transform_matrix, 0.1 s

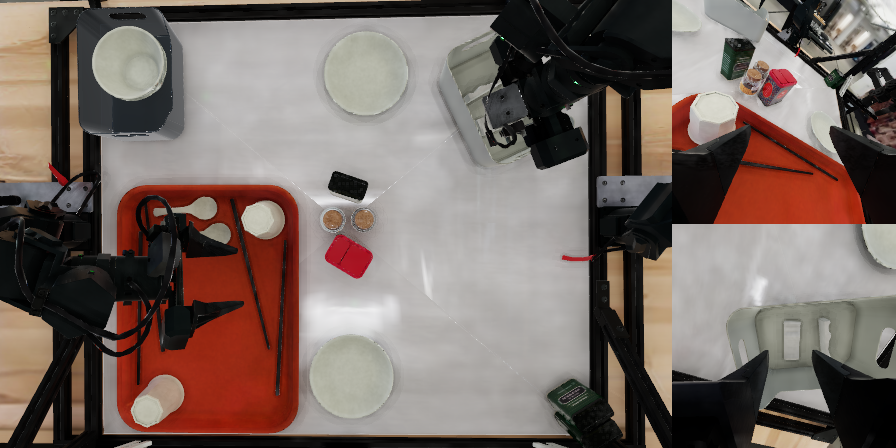R 166 -255 102, -2 3 -100, 94 35 -1, 42. L -67 154 125, -5 -88 -48, -82 -23 52, 79. Camera 6 -9 697, 0 3 -100, -1 -100 -3
right matrix: -0.348 0.937 -0.019 0.166 0.937 0.349 0.027 -0.255 0.032 -0.008 -0.999 0.102; gripper: 0.042
left matrix: 0.566 -0.823 -0.050 -0.067 -0.417 -0.234 -0.878 0.154 0.711 0.518 -0.476 0.125; gripper: 0.079

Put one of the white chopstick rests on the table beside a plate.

right matrix: -0.367 0.930 -0.022 0.168 0.930 0.367 -0.002 -0.255 0.006 -0.021 -1.000 0.099
left matrix: 0.426 -0.904 0.042 -0.021 -0.227 -0.152 -0.962 0.190 0.876 0.400 -0.270 0.147; gripper: 0.080
